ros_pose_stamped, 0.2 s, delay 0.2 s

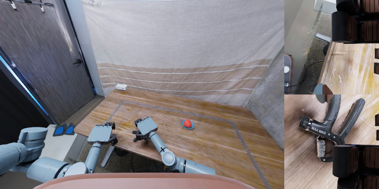R 462 13 58, 0 0 -100, -100 -5 0, 87, tips -75 -61 117, -98 -158 118, -75 -174 114, -14 -82 61, 5 -92 52. L 402 203 94, -1 -1 -100, 91 41 -1, 90, tips -76 64 114, -95 166 113, -71 179 111, -12 83 61, 8 92 53. Base. Camera 55 1 686, 81 0 -58, 0 -100 0
right_pose: {position: {x: 0.4625, y: 0.0133, z: 0.0578}, orientation: {x: -0.724, y: 0.690, z: 0.000, w: 0.002}}
right_gripper: {position: 0.0866}
right_thumb: {thumb_x: -0.0753, thumb_y: -0.0607, thumb_z: 0.1168}
right_index: {index_x: -0.0976, index_y: -0.1585, index_z: 0.1176}
right_middle: {middle_x: -0.0754, middle_y: -0.1738, middle_z: 0.1137}
right_ring: {ring_x: -0.0142, ring_y: -0.0817, ring_z: 0.0615}
right_little: {little_x: 0.0054, little_y: -0.0919, little_z: 0.0525}
left_pose: {position: {x: 0.4024, y: 0.2033, z: 0.0945}, orientation: {x: -0.543, y: -0.840, z: 0.007, w: 0.001}}
left_gripper: {position: 0.0899}
left_thumb: {thumb_x: -0.0760, thumb_y: 0.0643, thumb_z: 0.1142}
left_index: {index_x: -0.0947, index_y: 0.1661, index_z: 0.1133}
left_middle: {middle_x: -0.0708, middle_y: 0.1786, middle_z: 0.1105}
left_ring: {ring_x: -0.0120, ring_y: 0.0825, ring_z: 0.0615}
left_little: {little_x: 0.0084, little_y: 0.0916, little_z: 0.0535}
base: {forward: 0.0000, left: 0.0000, turn_left: 0.000}

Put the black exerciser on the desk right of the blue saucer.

right_pose: {position: {x: 0.4573, y: 0.0149, z: 0.0357}, orientation: {x: -0.727, y: 0.686, z: 0.009, w: 0.001}}
right_gripper: {position: 0.0876}
right_thumb: {thumb_x: -0.0751, thumb_y: -0.0606, thumb_z: 0.1168}
right_index: {index_x: -0.0971, index_y: -0.1576, index_z: 0.1178}
right_middle: {middle_x: -0.0750, middle_y: -0.1730, middle_z: 0.1139}
right_ring: {ring_x: -0.0142, ring_y: -0.0818, ring_z: 0.0616}
right_little: {little_x: 0.0054, little_y: -0.0919, little_z: 0.0526}
left_pose: {position: {x: 0.4024, y: 0.2031, z: 0.0945}, orientation: {x: -0.543, y: -0.840, z: 0.007, w: 0.001}}
left_gripper: {position: 0.0923}
left_thumb: {thumb_x: -0.0756, thumb_y: 0.0645, thumb_z: 0.1140}
left_index: {index_x: -0.0944, index_y: 0.1654, index_z: 0.1135}
left_middle: {middle_x: -0.0706, middle_y: 0.1783, middle_z: 0.1106}
left_ring: {ring_x: -0.0121, ring_y: 0.0827, ring_z: 0.0618}
left_little: {little_x: 0.0084, little_y: 0.0917, little_z: 0.0537}
